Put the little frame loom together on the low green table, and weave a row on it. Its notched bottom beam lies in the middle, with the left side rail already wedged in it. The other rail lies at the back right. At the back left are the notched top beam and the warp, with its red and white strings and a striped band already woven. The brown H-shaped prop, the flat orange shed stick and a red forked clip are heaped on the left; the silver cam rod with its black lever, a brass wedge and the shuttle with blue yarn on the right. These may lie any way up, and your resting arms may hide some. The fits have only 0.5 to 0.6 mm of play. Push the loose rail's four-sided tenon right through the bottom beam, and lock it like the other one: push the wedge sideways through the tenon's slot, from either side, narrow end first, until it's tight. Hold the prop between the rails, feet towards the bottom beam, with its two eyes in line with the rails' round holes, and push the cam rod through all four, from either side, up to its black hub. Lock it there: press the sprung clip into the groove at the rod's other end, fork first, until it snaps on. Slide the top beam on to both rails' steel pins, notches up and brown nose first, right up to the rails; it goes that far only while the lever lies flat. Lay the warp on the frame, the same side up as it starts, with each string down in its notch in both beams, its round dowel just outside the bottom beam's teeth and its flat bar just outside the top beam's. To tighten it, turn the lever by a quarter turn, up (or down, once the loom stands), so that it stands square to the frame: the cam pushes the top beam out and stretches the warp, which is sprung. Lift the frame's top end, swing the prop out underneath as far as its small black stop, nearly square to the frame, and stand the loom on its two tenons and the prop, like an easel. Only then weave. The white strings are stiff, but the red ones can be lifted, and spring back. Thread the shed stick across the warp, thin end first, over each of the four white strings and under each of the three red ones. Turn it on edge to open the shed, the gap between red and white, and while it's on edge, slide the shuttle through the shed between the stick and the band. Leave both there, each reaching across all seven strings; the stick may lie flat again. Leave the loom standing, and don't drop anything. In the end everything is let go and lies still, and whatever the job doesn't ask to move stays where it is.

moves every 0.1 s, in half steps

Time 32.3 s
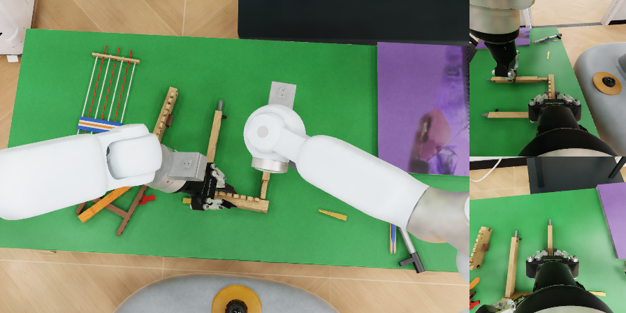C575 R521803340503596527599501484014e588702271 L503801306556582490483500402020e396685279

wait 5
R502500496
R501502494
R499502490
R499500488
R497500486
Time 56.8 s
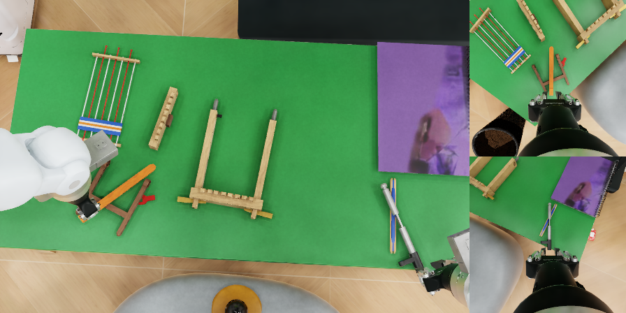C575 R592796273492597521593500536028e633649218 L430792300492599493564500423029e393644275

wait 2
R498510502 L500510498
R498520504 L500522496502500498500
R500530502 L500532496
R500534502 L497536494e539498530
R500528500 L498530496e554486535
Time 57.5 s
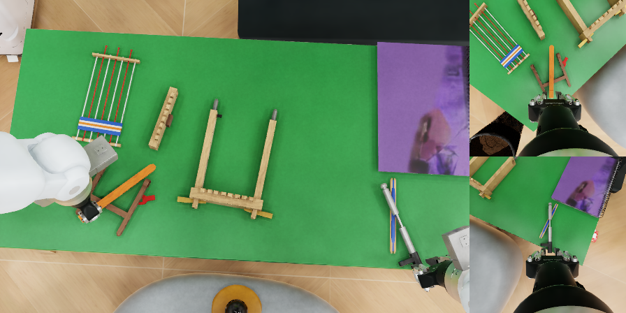C575 R591801275491597522593500536028e633651223 L430798300493600494564500423029e396645278

R502522498e499516512 L494520497
R502516498e501512506 L496512498
R504512498 L502510498e538486520
R504506498 L504506498e536484518
R502502498
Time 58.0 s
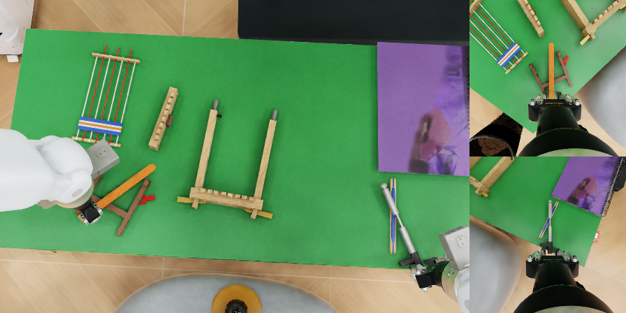C575 R591803275491597521593500536028e633653225 L429801299493600494564500423029e404643283

hold
hold
hold
hold
R502502498500502500471 L500500500502500498470
R502502498500502500471 L500500500502500498470
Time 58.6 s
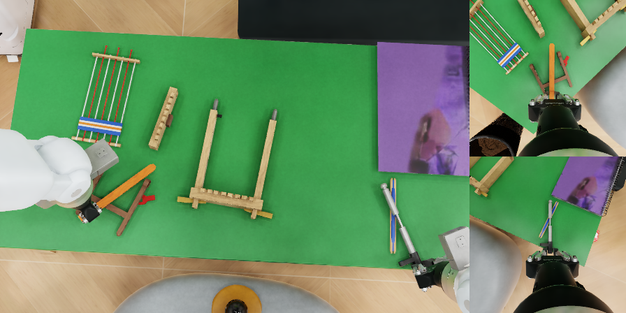C575 R591803275492597521593500535018e633653225 L429801300493600495564500423017e404643283

R502502500500500500481 L500500498500500500480
R500500500500500500485 L502500498500500500485
R500500500500500500485 L502500498500500500485
R500500500500500500485 L502500498500500500485
hold
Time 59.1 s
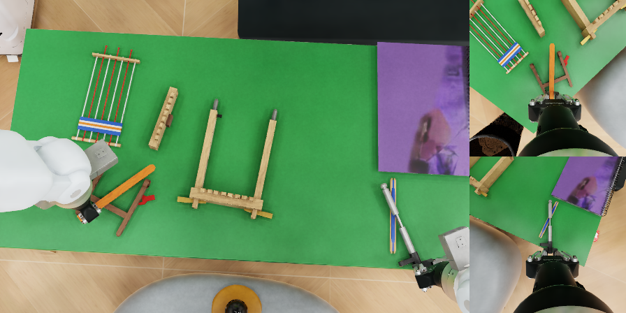C575 R591803275492597521593500536016e633654225 L429801300493600495564500423015e404643283

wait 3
R500482502 L498482500
R500466504 L498464500
R488444537502486502490 L486444497502490498490e506440479
R477434567502472502490 L473436491502480498490e501428468
R469446608502456498490 L440458482504462500490
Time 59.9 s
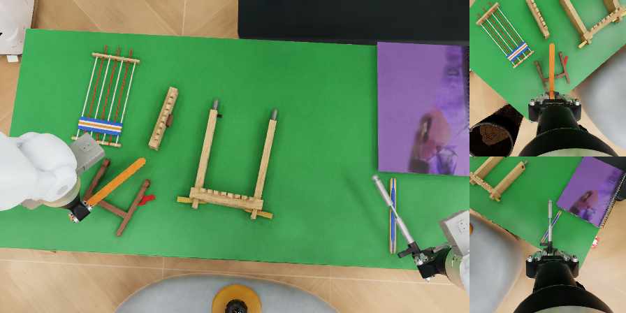C575 R589795279489598519590502544016e632648224 L427791298495600495569500428015e404633279

R463466629502448498490 L425488472504446498490
R460484635502444496490 L420522464504444498490e435514458
R461494629500444496490 L429540471506450497490e442530468
R457498629500444496490 L450546479502468500490
R459502631502444496490 L469546487500482500490
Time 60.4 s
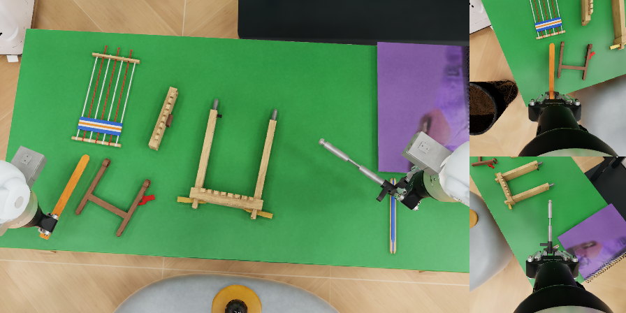C575 R578790309483598511558501581016e615642254 L411796291499600497592500462015e390636269

R459510629502444498490 L490526501502492500490
R461516627502446496490e419550587 L494510503
R469536606502458496490e431566572 L499502506
R469552586502468500490 L498500504e489506493
R480554542500482498490 L498500504e489506493
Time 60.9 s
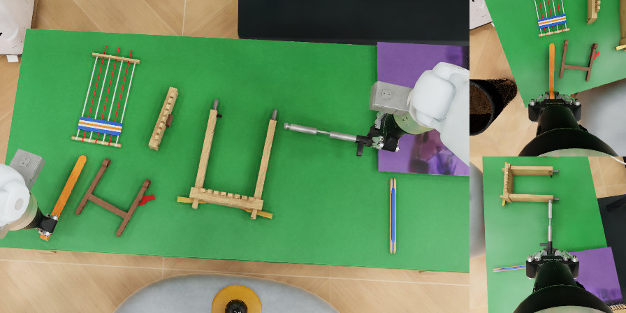C575 R568798337481598504518500598016e596654275 L410799291499600497594500465015e388640269

R488546517500494498490
R492524503
R496508502
R497498506
R496498504
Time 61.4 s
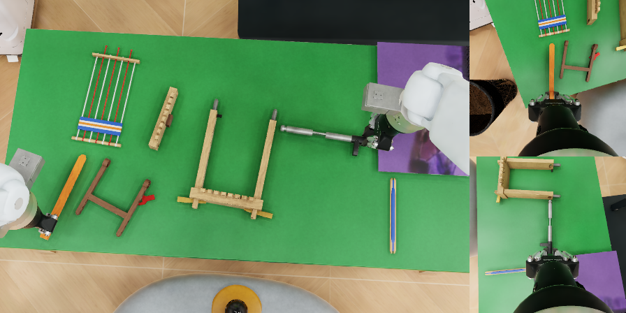C575 R568802338482598503516500599016e593659277 L410799292499600498594500465015e388640269

R496498502
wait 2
L500506498
L500512498502500500490
L500512500
L500512500502498500490
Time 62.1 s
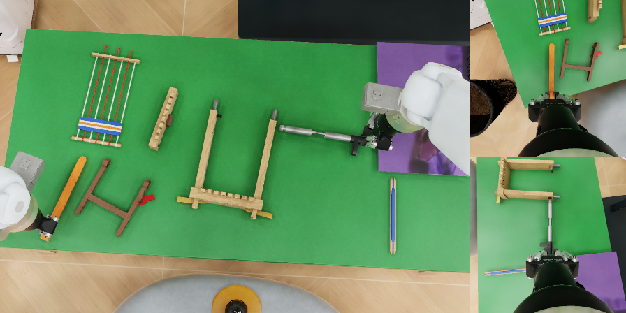C575 R567802338482598503516500599016e593659277 L410801291499600498594500465015e388641269

L500514502e487518495
L502512500e487516495
L502506500
hold
hold
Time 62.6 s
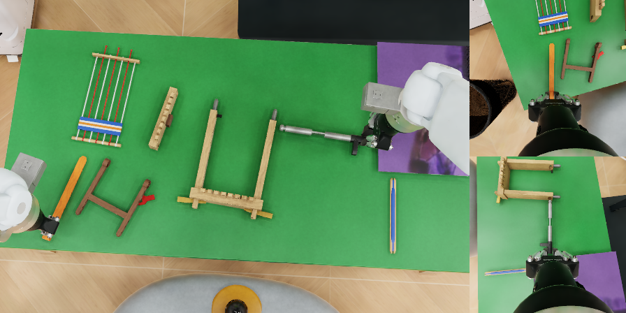C575 R567802338482598503516500599016e593659277 L410803292499600499594500466015e386644269

hold
hold
L500500500500500500514
L500500500500500500511
L500500500500500500509
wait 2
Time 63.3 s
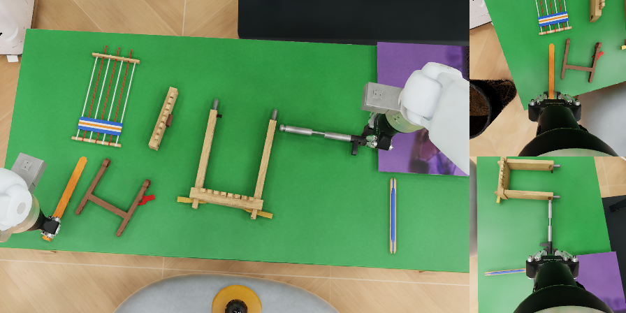C575 R567802338482598503516500599016e593659277 L410803292499600499594500466025e386643268

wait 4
L502482500502502498500
L502464500502504498500
L512466503504522498500
L521476508506540497500
L531488511508560495500
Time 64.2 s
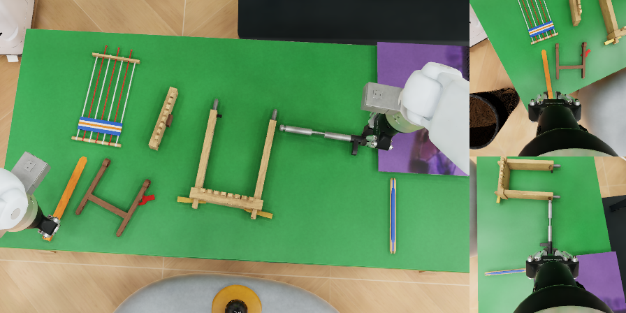C575 R567802338482598503516500599016e593659277 L412797293501600502587500451025e386639266

L538492516510572495500e507494505
L540496516509576493500e504498504
L546496521509576489500
L544496522507578487500
L537498522505578489500
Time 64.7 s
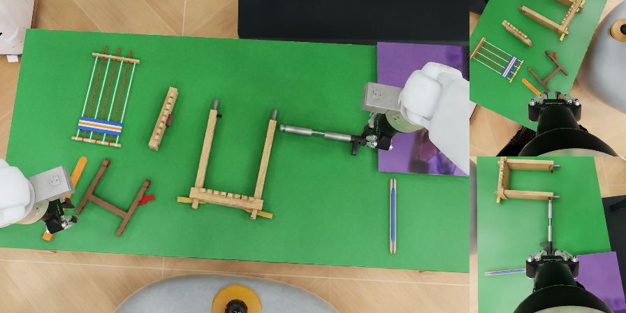C575 R567802338482598503516500599016e593659277 L424796299515599506528502404025e391637270

L535500523503578490500e516506518
L537498524503578490500e512514517
L541496526503570488500
L541496524501568488500
L530498515499550492500
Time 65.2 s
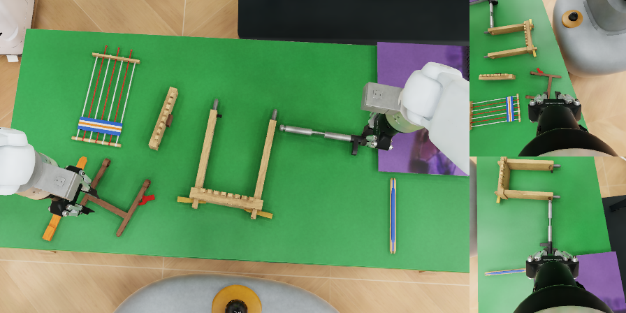C575 R567802338482598503516500599016e593659277 L434795304525597494464504407025e397639276

L517500510500534496500
L510500501498516498500e503508506
L504500502e496506498
hold
hold
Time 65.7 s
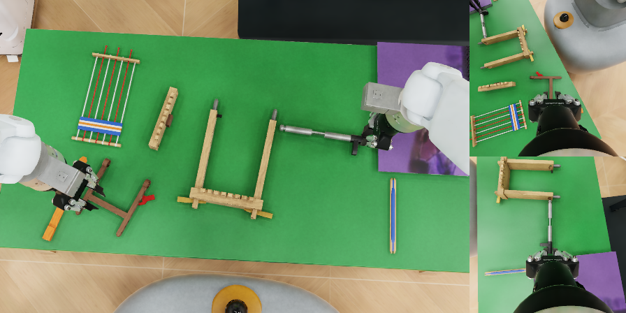C575 R567802338482598503516500599016e593659277 L436795305526596491455504411025e398640278

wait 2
L502510500
L506520499
L508528497502502500500
L510530497
L508524497
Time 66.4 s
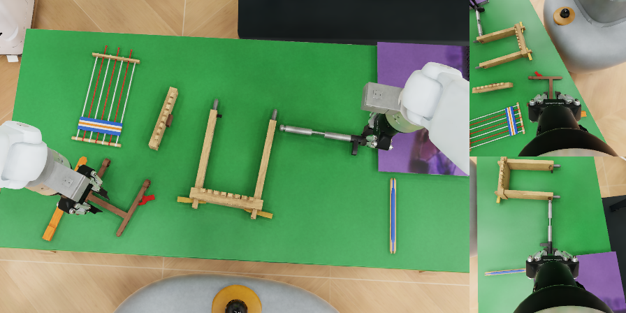C575 R567802338482598503516500599016e593659277 L437800304526596491454504411025e399644280

L508518499
L506510501
L504508500
L502504502
hold
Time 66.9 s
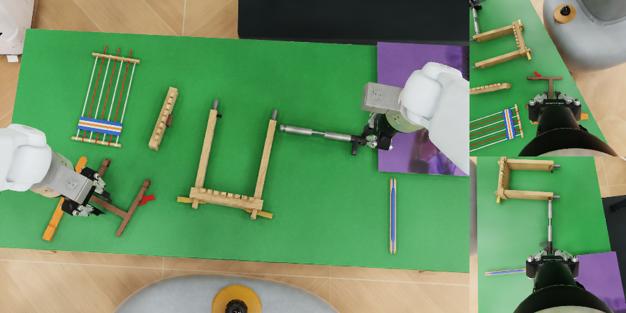C575 R567802338482598503516500599016e593659277 L437803304526596491454504411025e400646281

hold
hold
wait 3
L500500500500500500474
L500500500500500500474
L500500500500500500484
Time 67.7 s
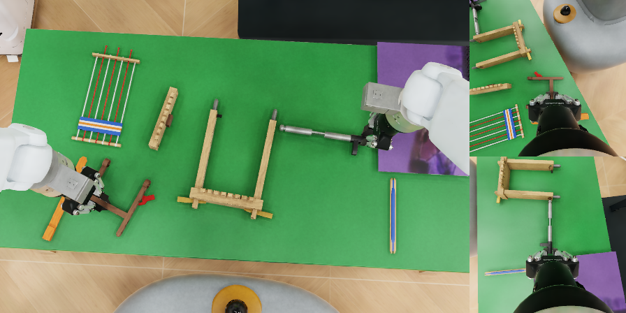C575 R567802338482598503516500599016e593659277 L438803304526596491454504411011e400646281

L500500500500500500489
L500500500500500500489
L500500500500500500489
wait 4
L502482500
L504464502
L530442513498496500490
L554432520496492502490
